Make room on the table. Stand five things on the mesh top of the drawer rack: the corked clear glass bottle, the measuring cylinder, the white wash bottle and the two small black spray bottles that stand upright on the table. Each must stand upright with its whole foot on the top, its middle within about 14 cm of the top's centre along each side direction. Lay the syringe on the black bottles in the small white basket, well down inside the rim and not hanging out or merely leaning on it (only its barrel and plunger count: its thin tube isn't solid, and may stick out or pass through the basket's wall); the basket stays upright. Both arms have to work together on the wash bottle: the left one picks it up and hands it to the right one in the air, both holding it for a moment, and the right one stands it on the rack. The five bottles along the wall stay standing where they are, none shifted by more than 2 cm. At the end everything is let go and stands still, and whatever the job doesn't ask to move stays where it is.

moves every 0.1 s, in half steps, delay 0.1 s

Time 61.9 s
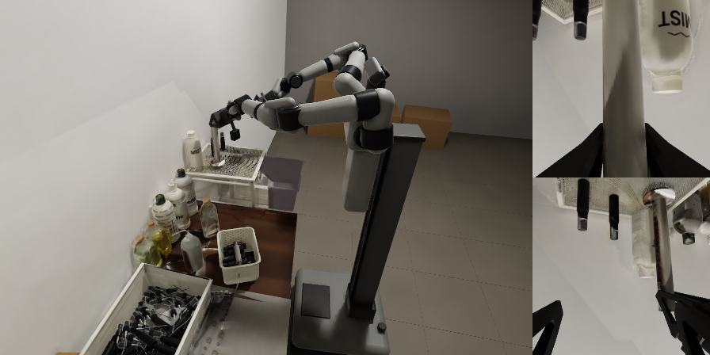C534 R480652603420558490512499401088e597589613 L439653578434557548440499420030e519603484

L504504516502504498490
L502504514
L499504510
L502504512
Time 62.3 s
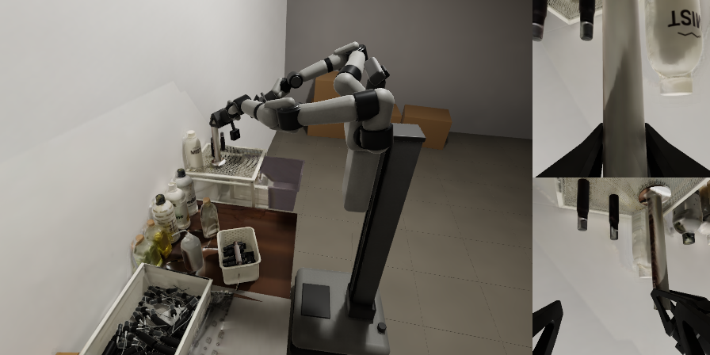C534 R480652603420558490512499401088e597589613 L439654580435557550439499421030e519604486

L504502512
L503502508
hold
hold
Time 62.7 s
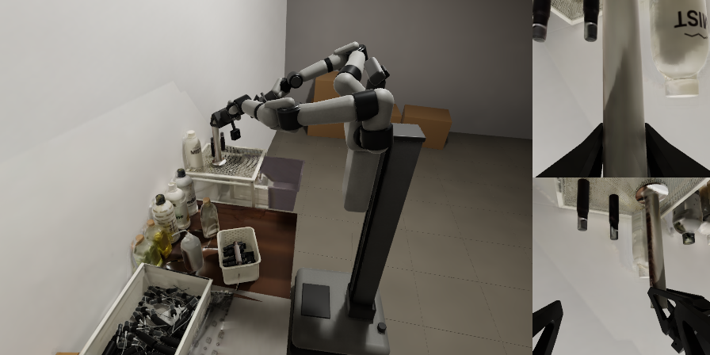C534 R480652603420558490512499401088e597589613 L440654582435557550439500421030e519604488

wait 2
L498502502
L498506502
L500510502500502500490
L498512502
L498512500
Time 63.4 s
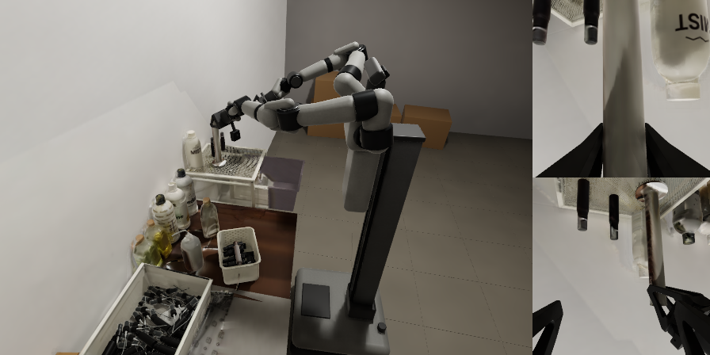C534 R480652603420558490512499401088e597589613 L439656582435557550438499421030e519605488

L500512502
L499510504
L499510504
L498512502
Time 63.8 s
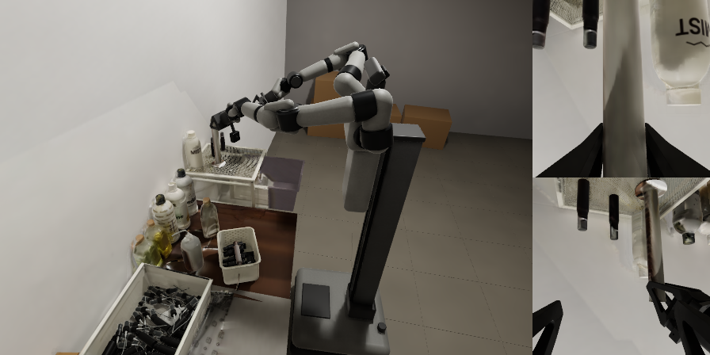C534 R480652603420558490512499401088e597589613 L439657582435557550438499421030e519606489

L500500500
L500500500
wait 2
L500502498500500500533
L500502498500500500533
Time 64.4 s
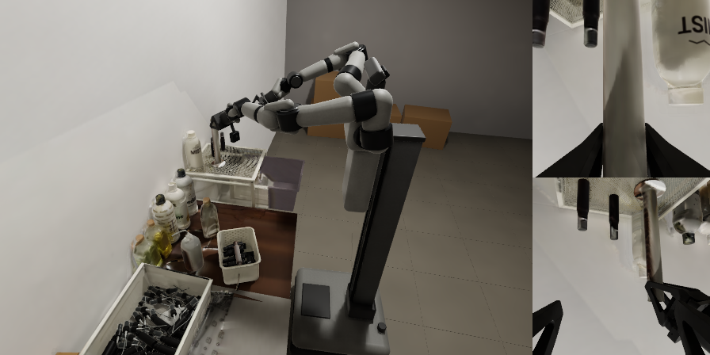C534 R480652603420558490512499401088e597589613 L439657583435557551438499422032e519606489

L500502498500500500528
L500502500500500500508
L500500500
hold
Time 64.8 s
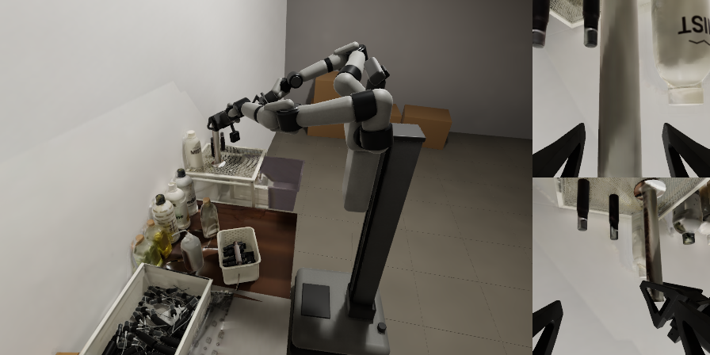C534 R480652603420558490512499401088e597589613 L439657583435557551438499422062e519606489

hold
L507494495
L517486490
L523480479
L522470471
L531460459
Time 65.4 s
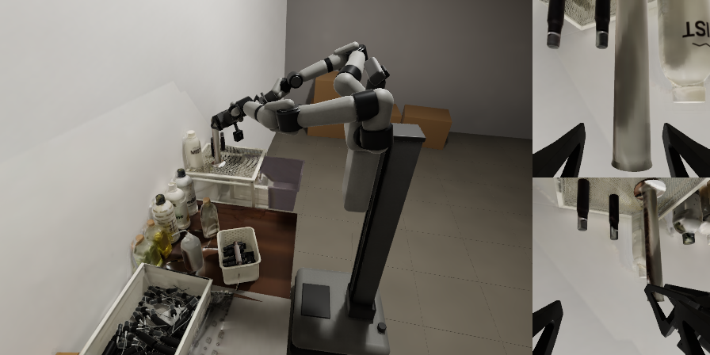C534 R480652603420558490512499401088e597589613 L443656582437558552437501423062e519605485

L540454452
L522448453
L502446453
L482452458498484500500
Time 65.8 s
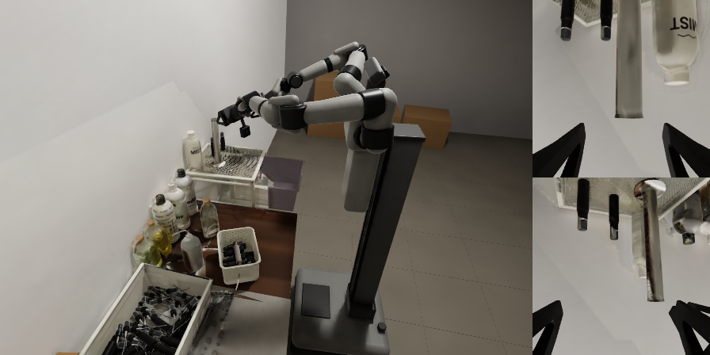C534 R480652603420558490512499401088e597589613 L451646574437557552437501423062e520597473

L477458469496474499500
L482466484498476498495
L487476492498482498495
L493490495498490498500
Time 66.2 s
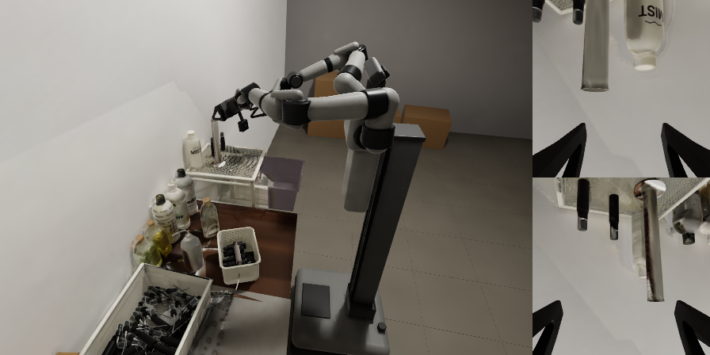C534 R480652603420558490512499401088e597589613 L447639568431559542449501414058e522593471

L498496498
hold
hold
L487512480500496500500e501502490
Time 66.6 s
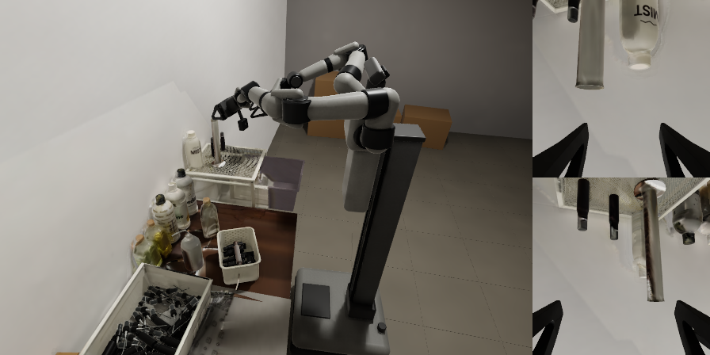C534 R480652603420558490512499401088e597589613 L446639568430559540451500413057e522592471

L459550421502488498500e501510465
L425602337502476498500e504520429
L412656248501464494500e512532397
L447606326499476494500e508522430
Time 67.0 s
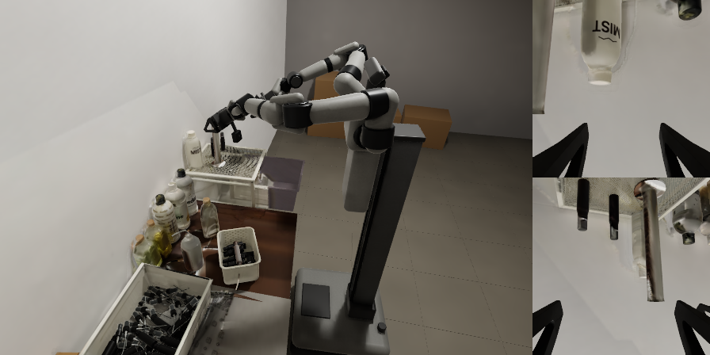C534 R480652603420558490512499401088e597589613 L437651547426559532461502408057e523594464

L469608304499476496500e518520427
L493624259502474500500e534520410
L501614288495476497500e528518425
L524614270495474493500e534520427
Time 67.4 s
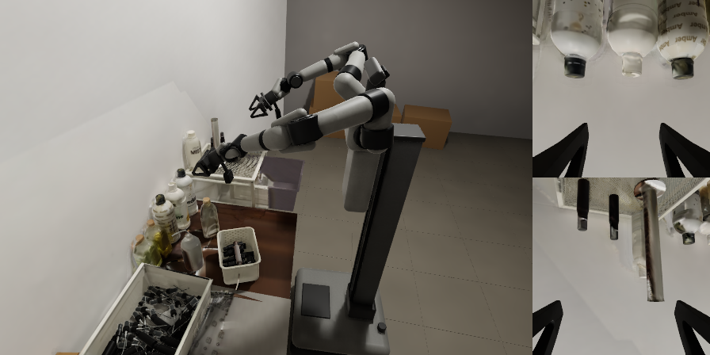C534 R480652603420558490512499401088e597589613 L431677503424563517480502402057e527599448

L547584302502484502500e541512432
L569600270495478497500e549514429
L561580328493482495500e535512449
L523522446e514504482
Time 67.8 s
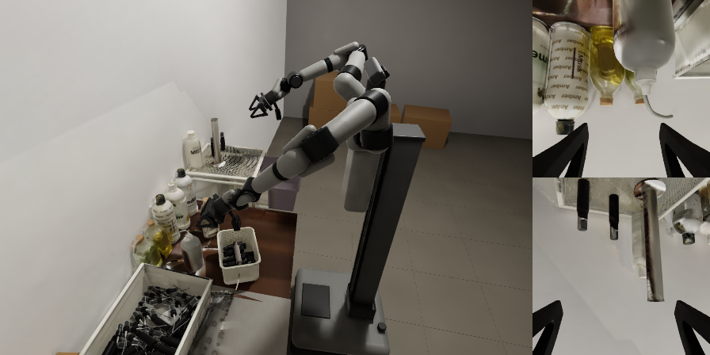C534 R480652603420558490512499401088e597589613 L441697460424565503495499400057e534602435

L495488509503504504500
L496492513
L499496510
L501498508
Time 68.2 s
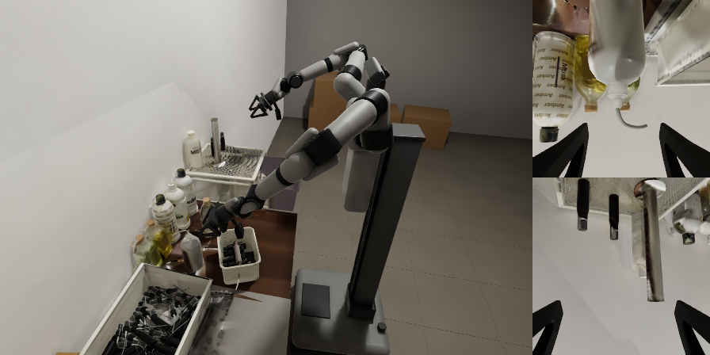C534 R480652603420558490512499401088e597589613 L442698456424565502496499400057e535602433

L501498508
L501498506
hold
hold
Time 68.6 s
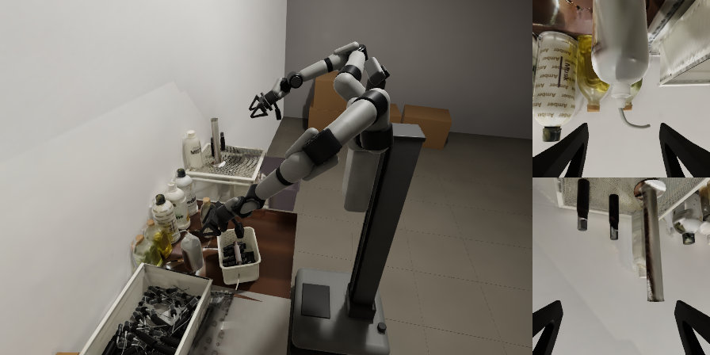C534 R480652603420558490512499401088e597589613 L442698457424565503495500400057e535603433

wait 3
L476518503
L452536507
L455542508
L469552508
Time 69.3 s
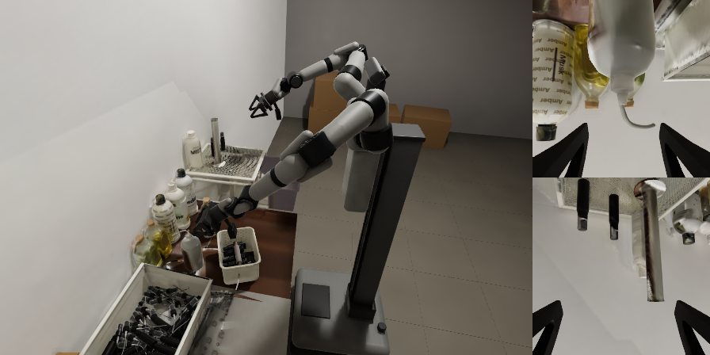C534 R480652603420558490512499401088e597589613 L435699458422563504495500400057e532607436

L463550507
L466540503
L481534507500500500500
L494524503500500498460
